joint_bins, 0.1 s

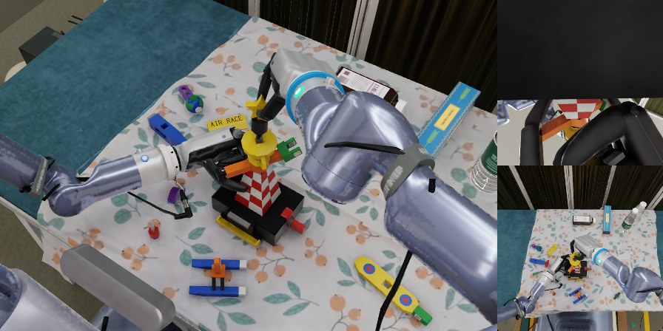R joints 60 -68 62 -110 46 43 -101, 416 4 276, -34 62 -71, 88 47 -1, 10, tips -35 79 126, -35 113 132, -33 84 80, -50 84 71, -68 90 65. L joints -38 -111 -17 -63 85 53 -44, 419 11 103, -3 -97 26, 100 -3 2, 57, tips 47 52 130, 50 128 138, 39 83 80, 54 84 68, 70 91 59. Camera 9 -247 822, 48 32 -82, 55 -83 0

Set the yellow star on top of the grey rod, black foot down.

128 128 128 128 128 128 128 0 128 128 128 128 128 128 128 128 128 128 128 128 128 128 128 128 127 127 127 127 128 130 152 128 128 128 128 128 128 128 128 128 128 128 128 128 128 128
